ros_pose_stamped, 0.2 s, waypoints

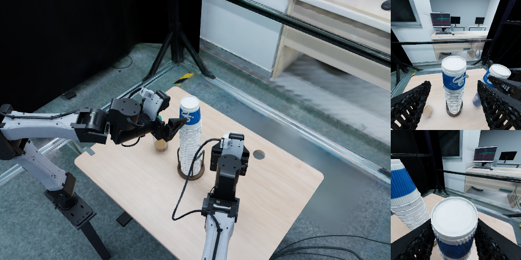R 402 -86 292, 86 49 -17, 50 -87 0, 60. L 337 83 365, 96 -16 -25, -17 -99 2, 85. Camera -97 -363 1026, 49 41 -77, 65 -76 1
right_pose: {position: {x: 0.4022, y: -0.0856, z: 0.2918}, orientation: {x: -0.737, y: -0.198, z: -0.624, w: 0.165}}
right_gripper: {position: 0.0598}
left_pose: {position: {x: 0.3367, y: 0.0832, z: 0.3651}, orientation: {x: 0.787, y: -0.060, z: 0.611, w: 0.058}}
left_gripper: {position: 0.0847}

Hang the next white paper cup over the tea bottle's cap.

right_pose: {position: {x: 0.4012, y: -0.0862, z: 0.2907}, orientation: {x: -0.738, y: -0.196, z: -0.624, w: 0.167}}
right_gripper: {position: 0.0573}
left_pose: {position: {x: 0.3349, y: 0.0852, z: 0.3619}, orientation: {x: 0.790, y: -0.070, z: 0.606, w: 0.053}}
left_gripper: {position: 0.0840}
